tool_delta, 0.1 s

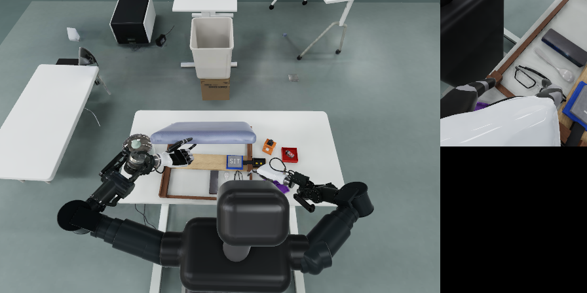R 147 1116 456, -56 76 -32, -58 -9 81, 59, tips 9 145 168, 8 217 171, -6 152 121, -27 157 118, -48 161 114. L -128 867 530, 64 -25 73, 17 97 19, 60, tips 38 116 191, 41 188 195, 43 128 145, 61 132 143, 79 133 137. Camera 1241, -1 86 50, 100 1 0

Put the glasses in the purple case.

R506523517513475471505i500499500l500500500 L500500500500500500505t500501500
